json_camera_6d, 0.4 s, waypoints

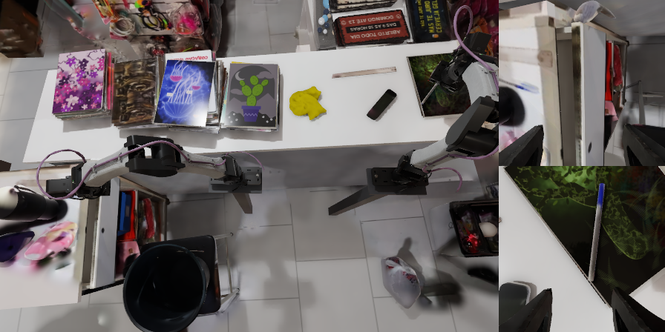R 698 -313 984, 29 -12 95, 84 50 -20, 40. L -563 73 988, -38 6 92, 92 4 38, 55. Camera 1048, -5 -27 -96
{"right": {"position": [0.698, -0.313, 0.984], "rotation": [0.456, -0.855, -0.245, 0.841, 0.505, -0.196], "gripper": 0.040}, "left": {"position": [-0.563, 0.073, 0.988], "rotation": [0.014, -0.998, 0.068, 0.925, 0.039, 0.379], "gripper": 0.055}}

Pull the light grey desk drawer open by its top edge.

{"right": {"position": [0.720, -0.318, 1.009], "rotation": [0.546, -0.791, -0.277, 0.766, 0.605, -0.217], "gripper": 0.040}, "left": {"position": [-0.586, 0.093, 0.998], "rotation": [0.022, -0.998, 0.059, 0.918, 0.043, 0.394], "gripper": 0.054}}
